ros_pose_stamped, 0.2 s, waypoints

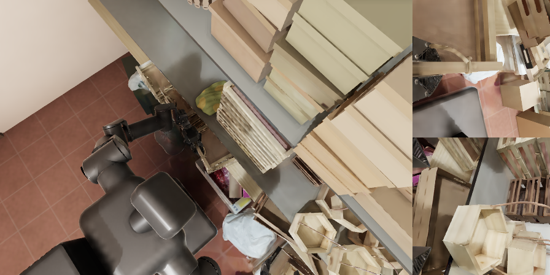R 273 -435 453, 76 32 -57, 39 -92 0, 103. L 324 179 184, -8 -62 -78, -98 21 -6, 17. Camera 156 -89 1531, 18 22 -96, 78 -63 0
right_pose: {position: {x: 0.2732, y: -0.4349, z: 0.4531}, orientation: {x: -0.867, y: -0.178, z: -0.456, w: 0.093}}
right_gripper: {position: 0.1030}
left_pose: {position: {x: 0.3244, y: 0.1788, z: 0.1842}, orientation: {x: 0.584, y: -0.740, z: 0.232, w: 0.240}}
left_gripper: {position: 0.0169}

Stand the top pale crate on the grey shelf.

left_pose: {position: {x: 0.2924, y: 0.1750, z: 0.1905}, orientation: {x: 0.578, y: -0.744, z: 0.233, w: 0.242}}
left_gripper: {position: 0.0000}
